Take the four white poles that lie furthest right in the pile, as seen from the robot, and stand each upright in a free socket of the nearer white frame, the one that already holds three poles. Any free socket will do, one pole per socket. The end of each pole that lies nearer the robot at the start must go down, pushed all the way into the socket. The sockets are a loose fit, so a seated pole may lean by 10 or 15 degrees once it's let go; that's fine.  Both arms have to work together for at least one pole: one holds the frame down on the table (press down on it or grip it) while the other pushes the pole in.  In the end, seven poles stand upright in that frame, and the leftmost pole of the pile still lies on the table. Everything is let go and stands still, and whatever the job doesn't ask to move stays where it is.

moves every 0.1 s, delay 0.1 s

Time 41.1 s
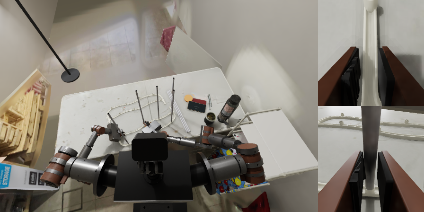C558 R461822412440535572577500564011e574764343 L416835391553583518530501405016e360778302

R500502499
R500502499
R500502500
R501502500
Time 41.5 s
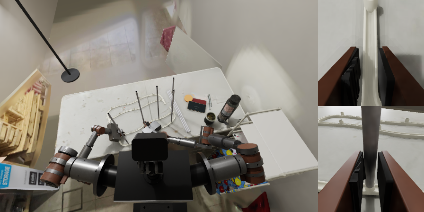C558 R461823412440535572577500564011e573764343 L416835391553583518530501405016e360778302

R501503500
R500503500
R500502500
hold
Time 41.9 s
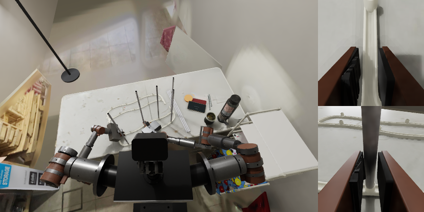C558 R461823413440535572577500564011e573764343 L415835391553583518531501405016e360778302

hold
hold
hold
R500500500500500500516
R500500499500500500516
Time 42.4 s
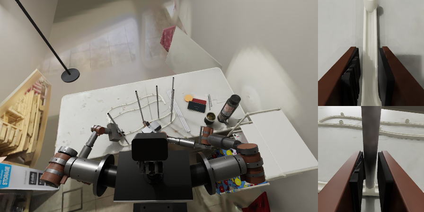C558 R461823412440535572577500564021e573764342 L415835391553583518531501405016e360778302

R500501499499500500506
hold
hold
hold
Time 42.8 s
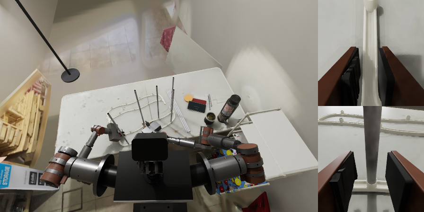C558 R461824412440536572577501564027e573764343 L415835391553583518531501405016e360778302

R504496497
R507493493
R508493491
R508493491
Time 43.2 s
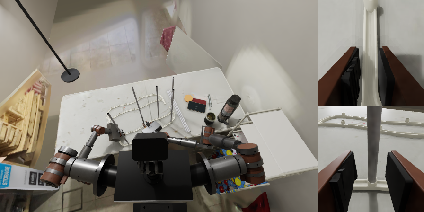C558 R462821409440536571577501564027e577765343 L415835391553583518531501405016e360778302

R507493492
R504497496
hold
hold
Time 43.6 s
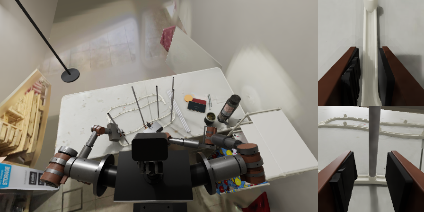C558 R464819407440535571577501564027e580766344 L415835391553583518531501405016e360778302

hold
R502498501501500499500e503499502
R509494504502500498500e508497508
R518490507503500495500e516493516
R527488509503501491500e522488524
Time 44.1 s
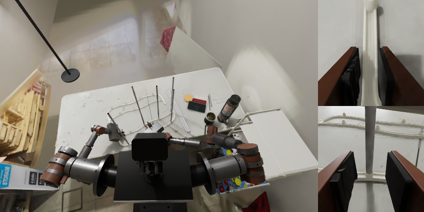C558 R470817409442537573577495564027e586763349 L415835391553583518531501405016e360778302

R535489507502501488500e526483529
R544492502501499484500e531478532
R554498496500498480500e535473534
R564503491499497477500e536469533
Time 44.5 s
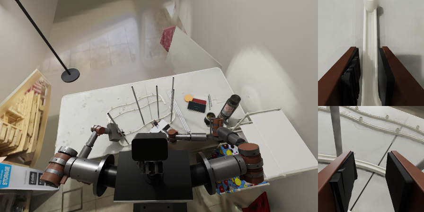C558 R490816408453551572572474565027e598754361 L415835391553583518531501405016e360778302

R572506484497496475500e538467530
R579508479495496473500e537466526
R581507476494495472500e534466522
R578505475494495474500e530468517
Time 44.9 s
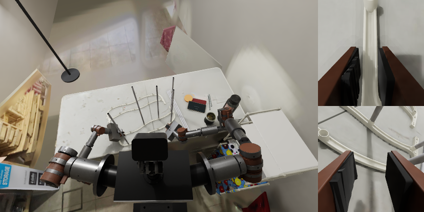C558 R520819399471570566555456571027e611743370 L415835391553583518531501405016e360778302

R570502477494495478500e526472513
R554499482495496483500e520479508
R532498490497498490500e511488504
R511499496499499497500e504495502
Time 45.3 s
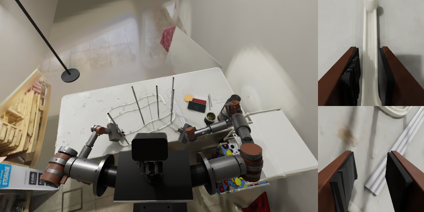C558 R544820392487580559538449577027e619734374 L415835391553583518531501405016e360778302

R502500500
hold
hold
hold
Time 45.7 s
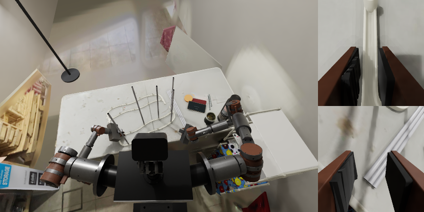C558 R544820391487580559538449577027e620733375 L415835391553583518531501405016e360778302

R501500504500502499500e498501500
R504501516500506497500e495502500
R508503532499511495500e493504500
R512504542498515494500e491506499
R518505546496520494500e489507499
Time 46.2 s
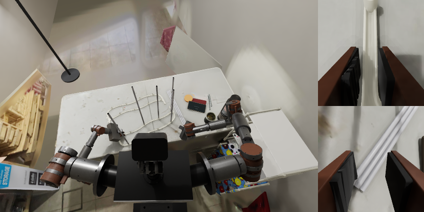C558 R547821404501581559545447572027e617734375 L415835391553583518531501405016e360778302

R523506544492523494500e486508499
R526507537487525495500e485508498
R526509526483527497500e483508498
R522511513480527500500e482508499
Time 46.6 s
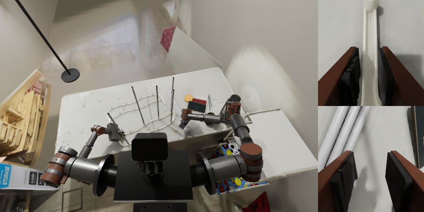C558 R558824419527589538566454560027e611737374 L415835391553583518531501405016e360778302

R516511500477525504500e483507499
R509510490476523507500e485506499
R502508484476520509500e486505499
R495506481478517511500e487504499
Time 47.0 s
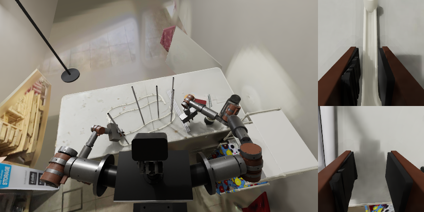C558 R563828417525597495586480546027e605740374 L415835391553583518531501405016e360778302

R491503482482514510500e490503499
R491501486487510508500e492502500
R493500491492506506500e496501500
R498500496497502502500e499501500
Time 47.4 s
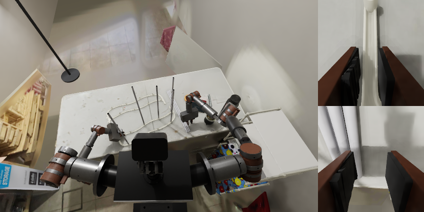C558 R560829411510596473594500534027e601741373 L415835391553583518531501405016e360778302

hold
hold
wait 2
R499506501
R499512501
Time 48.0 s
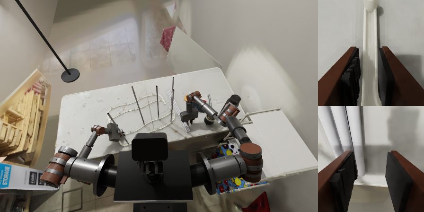C558 R560830410510596472594500534027e600741373 L415835391553583518531501405016e360778302

R499511500
R499508500
R499507500
R504504501
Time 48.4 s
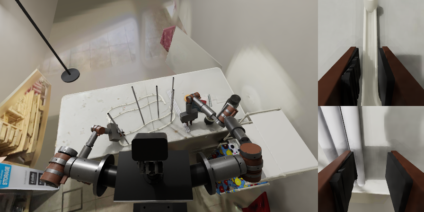C558 R559834411510596472594500534027e598741373 L415835391553583518531501405016e360778302

R508500503
R508500503
R507500503
R507500502
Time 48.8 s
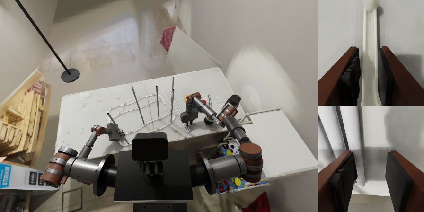C558 R561834411509596472594501535027e599741373 L415835391553583518531501405016e360778302

R507500502
R506501502
R503498501
R501494500
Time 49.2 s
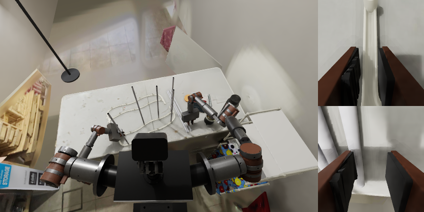C558 R563834412509596472594501534027e600741373 L415835391553583518531501405016e360778302

R499496500
R497498499
R497499499
R497500499
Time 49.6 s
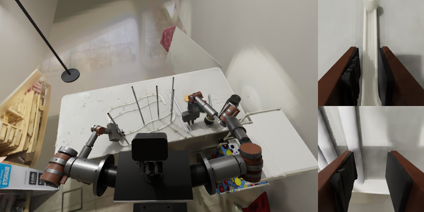C558 R563833412510596472594500534027e601741373 L415835391553583518531501405016e360778302

R497500499
R498499499
R498499499
R498500500
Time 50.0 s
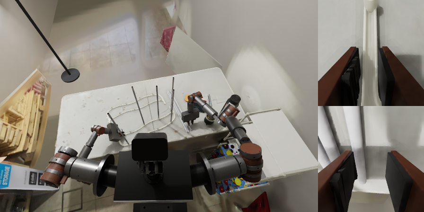C558 R562832412510596472594500534027e601741373 L415835391553583518531501405016e360778302

R498500499
R497499499
R498500499
R498500499
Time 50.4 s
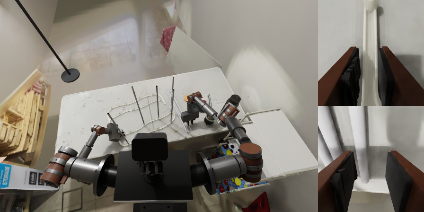C558 R561832411510596472594500534027e600741373 L415835391553583518531501405016e360778302

R498500499
R497499499
R497499499
hold
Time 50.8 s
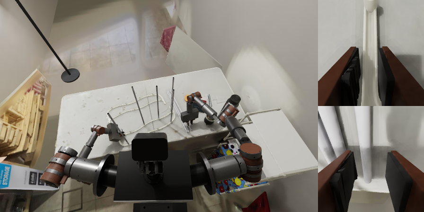C558 R560832411510596472594500534027e600741373 L415835391553583518531501405016e360778302

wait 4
R500502500
R500503500500499500500
R500503500
R500503500
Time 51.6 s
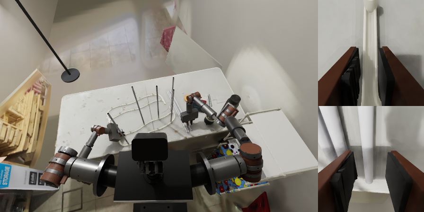C558 R560833411510596472594500534027e599741373 L415835391553583518531501405016e360778302

R500503500
R500502500
R500502500
R500503500
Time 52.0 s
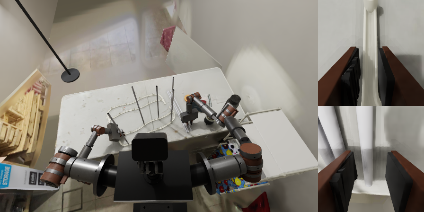C558 R560834411510596472594500534027e598741373 L415835391553583518531501405016e360778302

R500503500
R500502500
R499502500
R500502500
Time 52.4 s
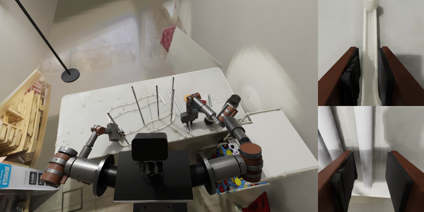C558 R561835411510595472594500535027e598742373 L415835391553583518531501405016e360778302

R500502500
R500502500
R500503500
R500502500
